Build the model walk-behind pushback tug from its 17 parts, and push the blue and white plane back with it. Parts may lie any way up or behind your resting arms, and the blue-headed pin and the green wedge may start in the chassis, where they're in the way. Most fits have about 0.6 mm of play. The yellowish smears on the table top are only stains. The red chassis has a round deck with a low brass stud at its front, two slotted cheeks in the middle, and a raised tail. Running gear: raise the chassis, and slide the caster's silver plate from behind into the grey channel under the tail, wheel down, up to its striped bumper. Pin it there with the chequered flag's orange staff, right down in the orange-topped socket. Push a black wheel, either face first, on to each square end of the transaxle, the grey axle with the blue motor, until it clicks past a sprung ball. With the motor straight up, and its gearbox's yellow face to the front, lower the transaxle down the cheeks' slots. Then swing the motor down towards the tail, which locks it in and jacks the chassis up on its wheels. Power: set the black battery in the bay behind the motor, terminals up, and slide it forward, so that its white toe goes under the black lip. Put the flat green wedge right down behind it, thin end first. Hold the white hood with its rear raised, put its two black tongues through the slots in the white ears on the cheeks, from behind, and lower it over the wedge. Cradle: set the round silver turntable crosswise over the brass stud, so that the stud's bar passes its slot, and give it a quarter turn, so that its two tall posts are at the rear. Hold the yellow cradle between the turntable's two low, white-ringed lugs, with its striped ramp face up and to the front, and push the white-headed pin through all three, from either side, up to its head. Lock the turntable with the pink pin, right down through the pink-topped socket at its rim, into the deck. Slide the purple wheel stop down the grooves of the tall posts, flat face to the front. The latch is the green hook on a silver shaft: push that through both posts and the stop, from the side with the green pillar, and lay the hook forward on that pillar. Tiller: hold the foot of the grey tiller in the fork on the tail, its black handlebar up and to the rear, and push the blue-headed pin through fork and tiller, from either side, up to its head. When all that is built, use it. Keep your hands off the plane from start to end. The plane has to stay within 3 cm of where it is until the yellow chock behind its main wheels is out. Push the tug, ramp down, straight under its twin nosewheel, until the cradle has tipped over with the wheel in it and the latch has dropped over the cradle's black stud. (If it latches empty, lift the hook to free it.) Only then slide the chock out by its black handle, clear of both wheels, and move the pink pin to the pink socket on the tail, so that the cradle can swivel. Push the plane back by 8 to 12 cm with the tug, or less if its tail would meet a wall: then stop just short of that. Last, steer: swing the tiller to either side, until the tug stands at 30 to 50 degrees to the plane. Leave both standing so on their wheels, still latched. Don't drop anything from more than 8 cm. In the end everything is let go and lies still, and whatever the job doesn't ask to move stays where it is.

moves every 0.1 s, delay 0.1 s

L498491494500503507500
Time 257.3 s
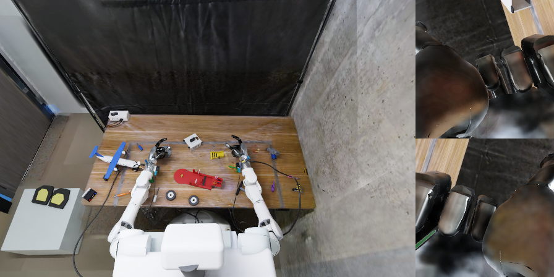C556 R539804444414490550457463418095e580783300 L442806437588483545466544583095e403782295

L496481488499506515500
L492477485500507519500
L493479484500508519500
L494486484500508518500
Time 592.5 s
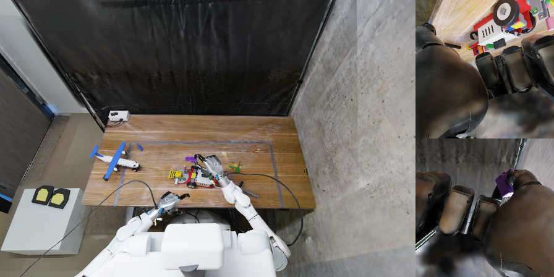C556 R485775393422536550499580440011e586784280 L473814344552584517528465589074e381755238

R476512486500491491491
R477513485500491491491
R475516483500489489491
R480512486501491491491
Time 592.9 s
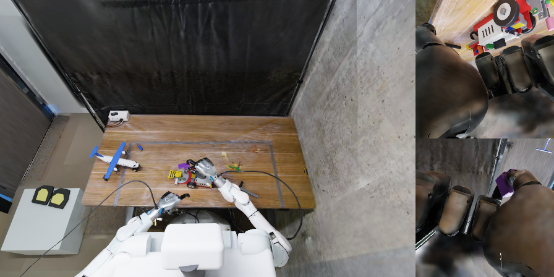C556 R475781387421547539518579441011e588783285 L473814344552584517528465589074e381755238

R483514488501492490491
R481521485501491487491
R485514488501493490491
R487514490502493489491
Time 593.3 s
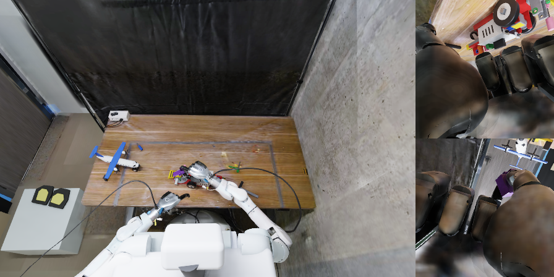C556 R468788381425559530537575445011e589781291 L473814344552584517528465589074e381755238

R486519487502491486491
R486522486503490484491
R488522490504491483491
R491521493505492483491
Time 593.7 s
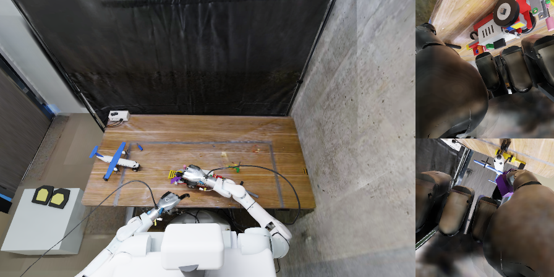C556 R463798376436573524557567452011e589779297 L473814344552584517528465589074e381755238

R493519495506493483491
R497517498507494483491e501490523
R498515500508494483491e500490524
R502513505509494482491
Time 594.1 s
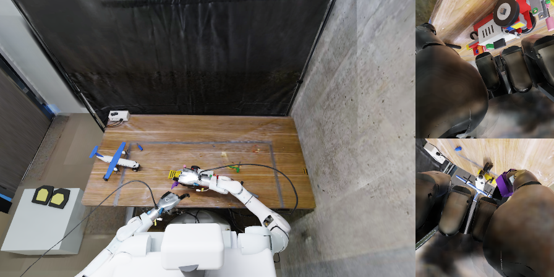C556 R462807374453585525576553463011e588777305 L473814344552584517528465589074e381755238

R503511507509495483491
R503507511510496484491
R503505512511496484491
R503499515512497485491
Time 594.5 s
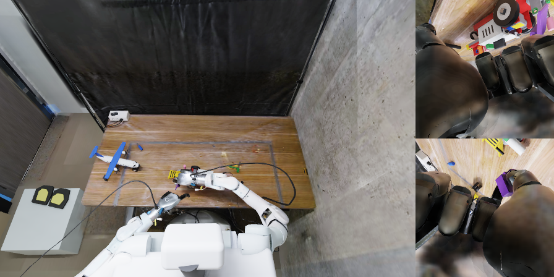C556 R465813378474590535589536474011e587774313 L473814344552584517528465589074e381755238

R503495518513498486491
R502490520513498486491
R502488521514499486491
R502485523515499487491
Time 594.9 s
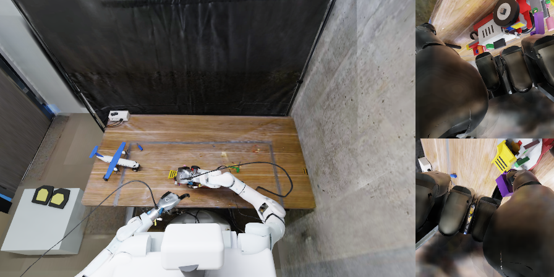C556 R467813386492586550596520480011e584771320 L473814344552584517528465589074e381755238

R502485522515499488491
R500489513509499493491
R499492512508499493491
R501496514509499491491
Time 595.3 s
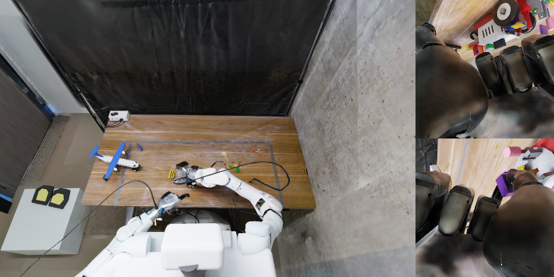C556 R469809393504577564598509483011e580769326 L473814344552584517528465589074e381755238

R500496514509499492491
R499502507505499496491
R499507502
R500510500
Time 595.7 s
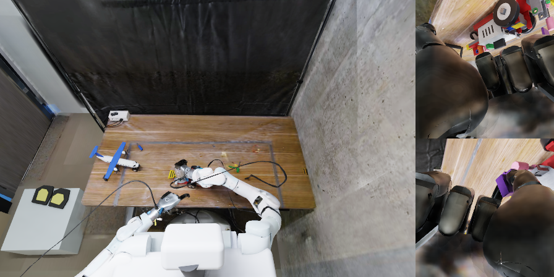C556 R469809398509570571599503484011e578768328 L473814344552584517528465589074e381755238

R500510500
R500510499500500499491
R500510499
R499509498
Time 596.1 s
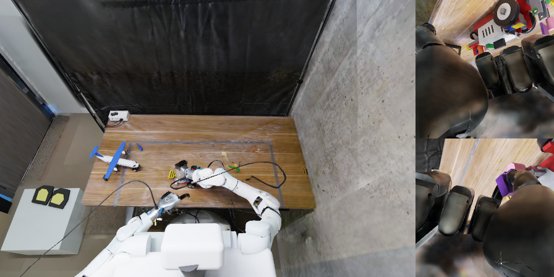C556 R470812399510569572599502485011e578769328 L473814344552584517528465589074e381755238

R499506498
R499504498
R499502499
R499501499
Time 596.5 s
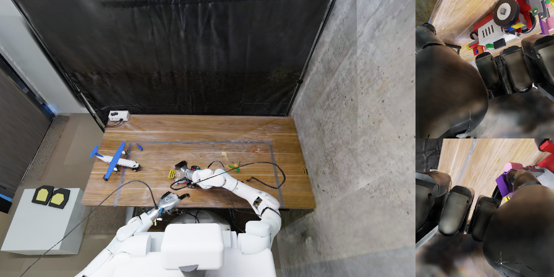C556 R470814398510569571599502485011e578769327 L473814344552584517528465589074e381755238

R499501498
R499501498
R499501499
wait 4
R499502500
R498503500499501500491
R498505500
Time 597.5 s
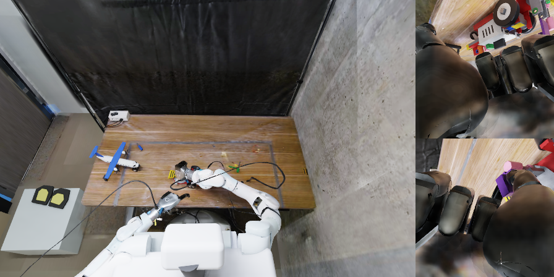C556 R469814398510569571599502484011e578769327 L473814344552584517528465589074e381755238

R499506500
R500507500
R501507499
R501505499
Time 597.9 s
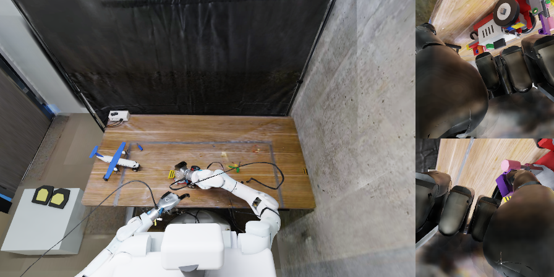C556 R469816398510570571599502484011e577770327 L473814344552584517528465589074e381755238

R501505500
R501506501
R501507500
R501508499
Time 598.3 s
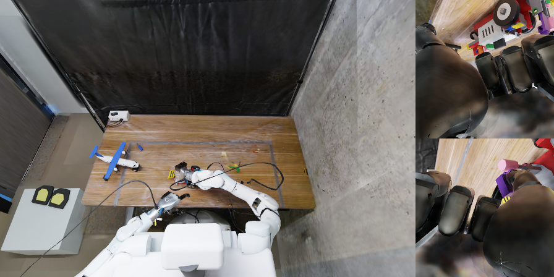C556 R469818398510570571599502484011e577770326 L473814344552584517528465589074e381755238

R501508500
R501507500
R501508500
R501508500
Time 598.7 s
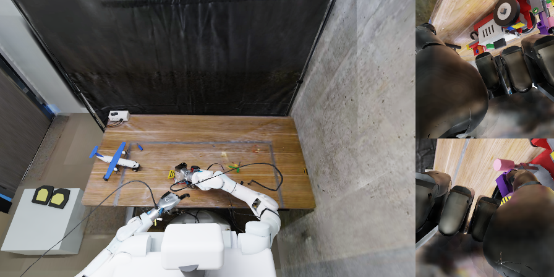C556 R469820398510570571599502484011e577771326 L473814344552584517528465589074e381755238

R501507500
R501507500
R501508500
R501508500
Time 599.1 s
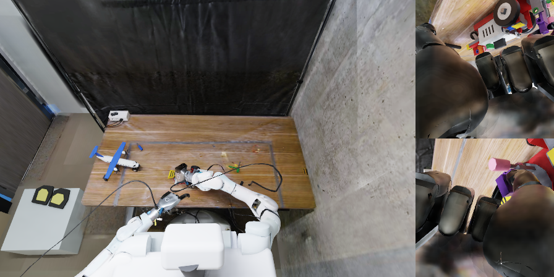C556 R469823398510570571599502484011e577771325 L473814344552584517528465589074e381755238

R501508500
R501508500
R501507500
R502507500
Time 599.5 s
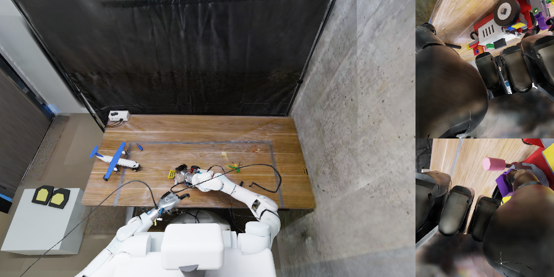C556 R469825398510570571599502484011e576772324 L473814344552584517528465589074e381755238

R501508500
R501508500
R502505500
R501502500
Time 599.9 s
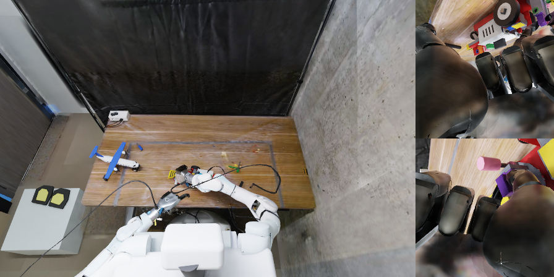C556 R469828398510570571599502484011e576773324 L473814344552584517528465589074e381755238

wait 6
R501501500500500499527
R501501500500500499527
R501501500500500500519
R499498500
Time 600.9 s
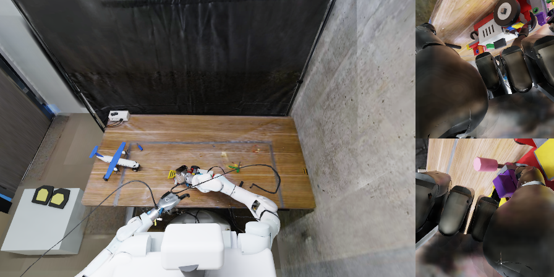C556 R469828398511570571599501484032e576773324 L473814344552584517528465589074e381755238

hold
hold
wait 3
R500497498
R500494497
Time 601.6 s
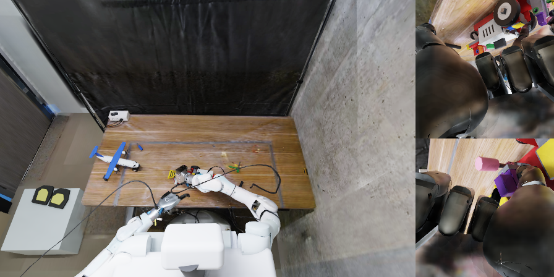C556 R469828398510570571599502484034e576773324 L473814344552584517528465589074e381755238

R499489494
R498485492
R503474492499503502500
R508467493498506503500
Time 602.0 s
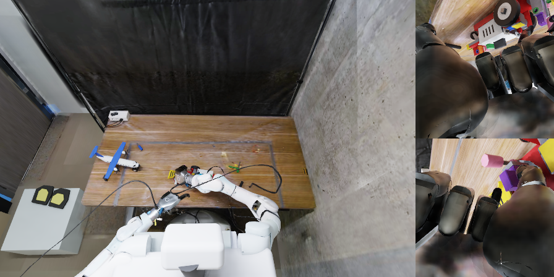C556 R469823396511570570599502483034e577772324 L473814344552584517528465589074e381755238

R519468504496511506500
R528473513495514509500
R535481518494516508500
R535486515493515507500
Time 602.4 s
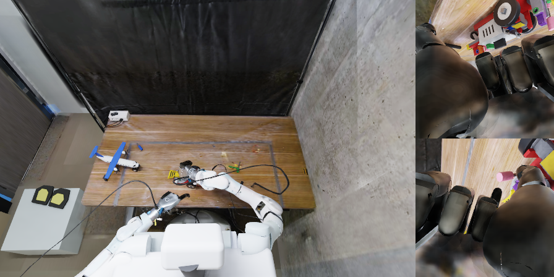C556 R477811398515576563594509467034e582771322 L473814344552584517528465589074e381755238

R525491510495510505500
R526493510496510505500e513493496
R530493510494512506500
R529494510495510504500
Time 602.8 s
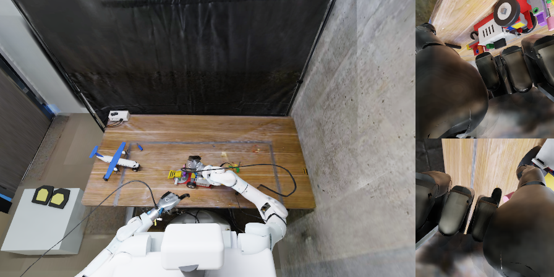C556 R488807403518582554586513451034e587770319 L473814344552584517528465589074e381755238

R529494509495510504500
R532494508493512505500
R530495509494511504500
R531495508494510505500
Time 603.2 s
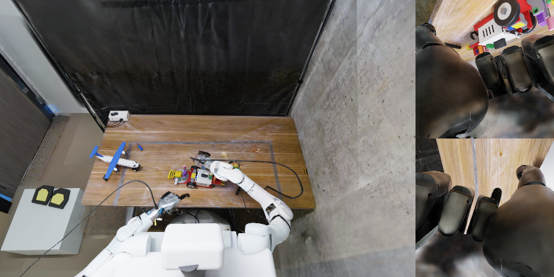C556 R499805406520588544577513438034e591768317 L473814344552584517528465589074e381755238

R534496506493512506500
R533496508494511504500
R532497506494510504500
R535496505493512506500
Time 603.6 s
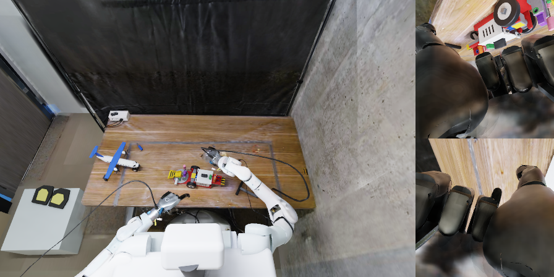C556 R511802409519593533567512426034e595766314 L473814344552584517528465589074e381755238

R533496505494511505500
R533496504494511505500
R535495503493512506500
R533496504495511505500
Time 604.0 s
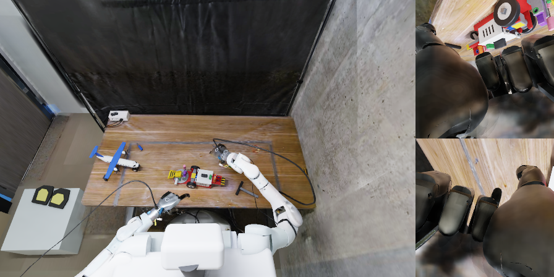C556 R523800411515597521554510416034e599763311 L473814344552584517528465589074e381755238

R533495503495510505500e513489491
R535495501493511507500e514487491
R534494503494510505500
R534493502495511506500
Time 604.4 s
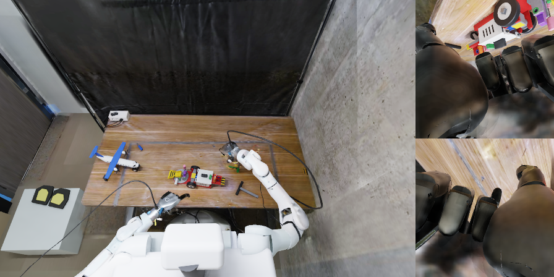C556 R535798412510599511540506409034e604760308 L473814344552584517528465589074e381755238

R534492500494512508500
R532494501495510506500
R532493500495510506500
R534491499494511508500
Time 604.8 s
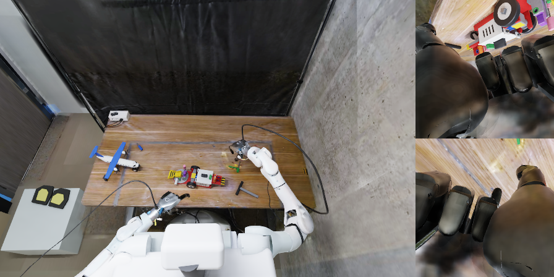C556 R547794412501600503527502404034e607757305 L473814344552584517528465589074e381755238

R532491501495510507500
R532491501496510507500
R533489500496511509500
R531490501496511508500
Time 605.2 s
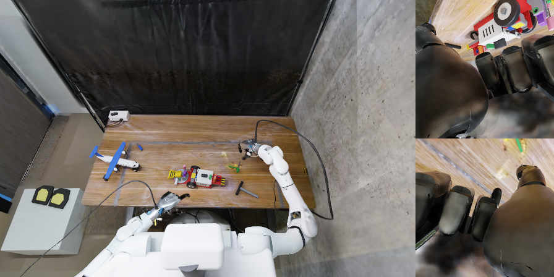C556 R559790412490599496514498401034e609755302 L473814344552584517528465589074e381755238

R532490502496510508500
R531489502497510508500
R532488503498510508500
R518494501499506505500
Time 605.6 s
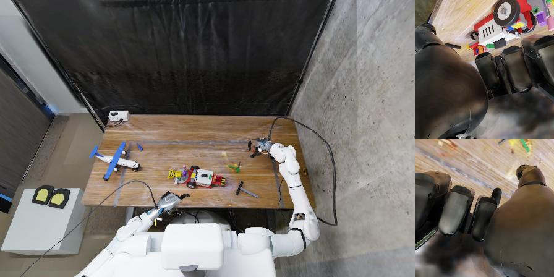C556 R571785413478597494500494400034e611754299 L473814344552584517528465589074e381755238

R515497502499505504500
R514498502499505504500
R517497503499506504500
R513497502499504504500
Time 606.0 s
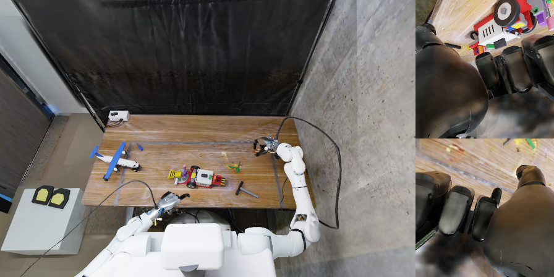C556 R577783414473596494493492401034e611754298 L473814344552584517528465589074e381755238

R510498502500503503500
R509498502500503502500
R508498502500503502500
R508499502499503503500
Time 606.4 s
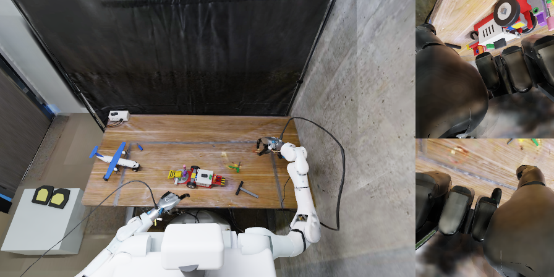C556 R581782415469595495489492401034e611754298 L473814344552584517528465589074e381755238

R507499501499503503500
R506499502
R503499501
hold
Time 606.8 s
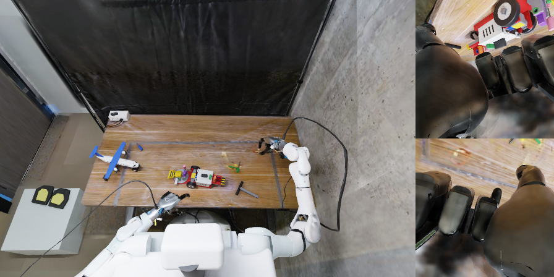C556 R583782416467594495487490401034e611754298 L473814344552584517528465589074e381755238

hold
hold
hold
L508480509500497502460
L516461517499495504460
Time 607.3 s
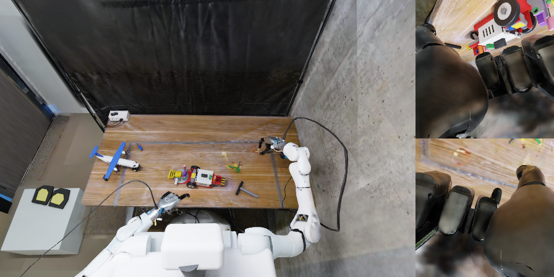C556 R583782416467594495487490401034e611754298 L473814344551584517527466590063e381756238

L517449529498492503469
L511452538497489503487
L506467542495488500495
L504479541494489496500
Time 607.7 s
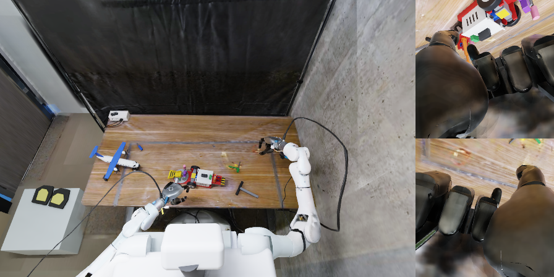C556 R583782416466594495487490401034e611754298 L476800355543589517517474595018e383762242

L502489536494491496500
L507495535494493496500
L512501537493495494500
L514503539492495493500
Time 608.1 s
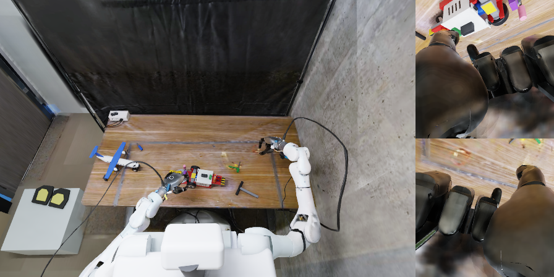C556 R583782416466594495487490401034e611754298 L477798368546588513504483599018e389773254

L508500526496497496500
L514500523497499497500
L520505525495499496500
L525506531494499495500
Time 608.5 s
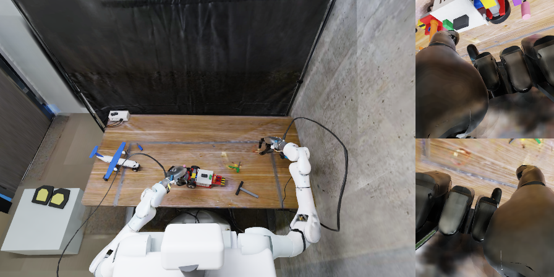C556 R583782416466594495487490401034e611754298 L481800379551586508500491600018e394780266

L517501520497500497500
L519501519497501497500
L525504521496502497500
L530505525496502497500
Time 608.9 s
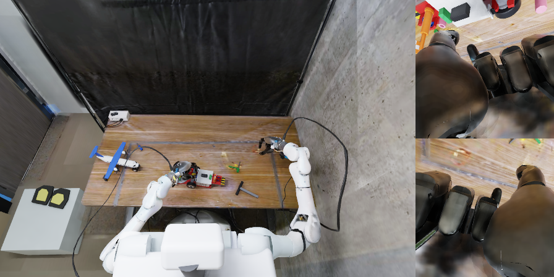C556 R583782416466594495487490401034e611754298 L489802387555584502500498600018e401784278

L520501517498501498500
L521501515498502499500
L527504517497503499500
L534504521497503498500
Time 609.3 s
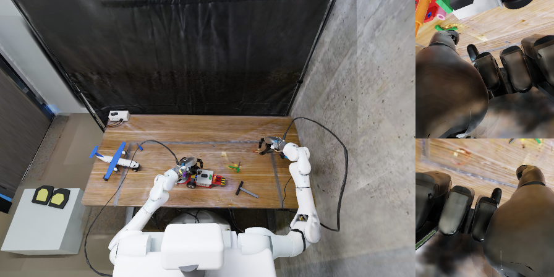C556 R583782416466594495487490401034e611754298 L497805394557582497502502600018e407786288

L523501514498502499500
L524502512498503500500
L529504515498504501500
L535505518498505501500
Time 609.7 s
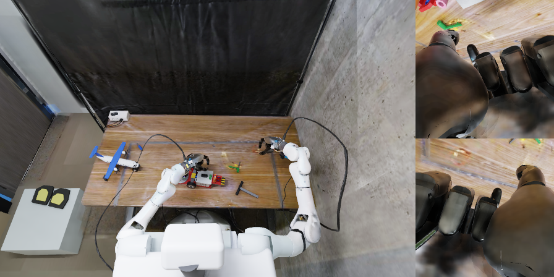C556 R583782416466594495487490401034e611754298 L507807400557582492505506600018e414786298

L523501512499503500500
L523502511499503501500
L529506513499504502500
L537506515499506503500
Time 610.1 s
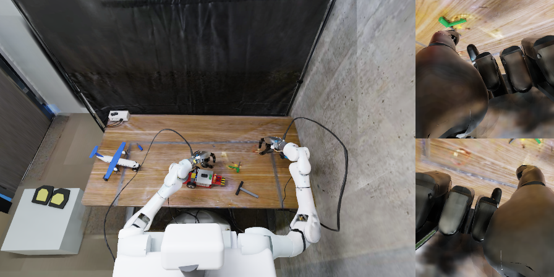C556 R583782416466594495487490401034e611754298 L517809406556582487510509599018e420785307

L524502510500504502500
L523504511501504503500
L528510513501505504500
L535512514501506505500
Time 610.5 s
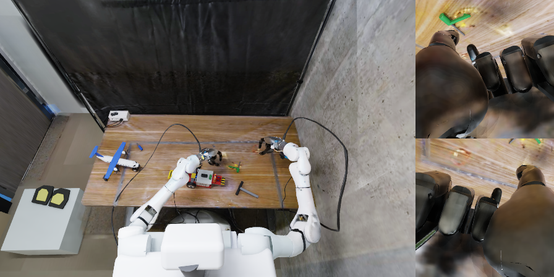C556 R583782416466594495487490401034e611754298 L527812410552584484515510598018e427781316

L522505509501504504500
L518510511502504505500
L518517515502504507500
L520520514502505508500
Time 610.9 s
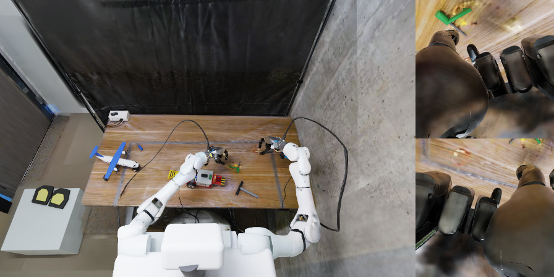C556 R583782416466594495487490401034e611754298 L536818415545588482520510597018e435776324

L514510510502504505500
L509509508502503504500
L506510509502502504500
L507511507502502505500
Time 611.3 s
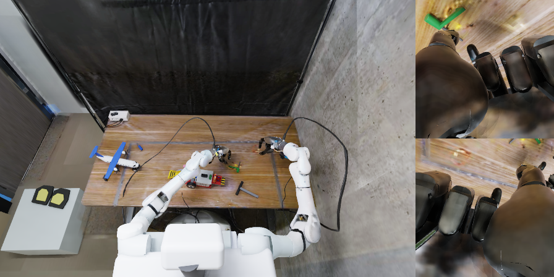C556 R583782416466594495487490401034e611754298 L540823419537591482524509597018e441771329

L506508506502502504500
L506506505501502503500
L504505505
L504504505501501502500
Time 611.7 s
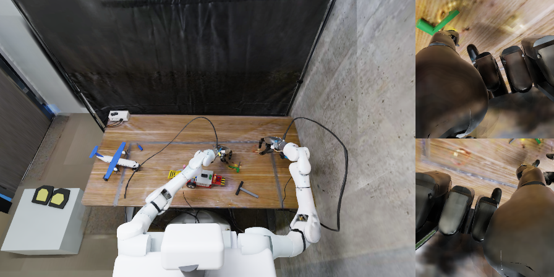C556 R583782416466594495487490401034e611754298 L542827421532593482526509596018e445768332

L504504504502502502500
L505504503502502502500
L503503502
L503500501
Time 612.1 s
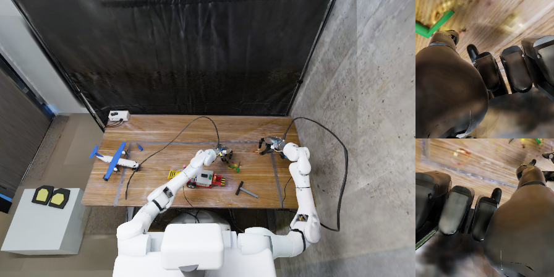C556 R583782416466594495487490401034e611754298 L543829423530594483527508596018e447766333

L502499501
L502498500
L502499500
L502499500
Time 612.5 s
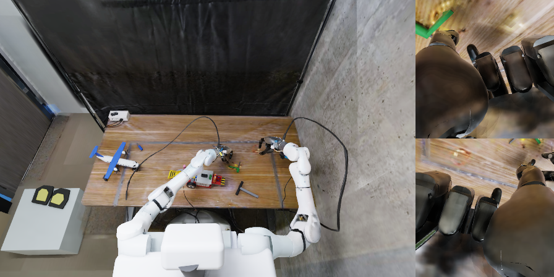C556 R583782416466594495487490401034e611754298 L543830423530594484527508596018e448765334

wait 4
L502509493
L504516487
L504520483
L502514488
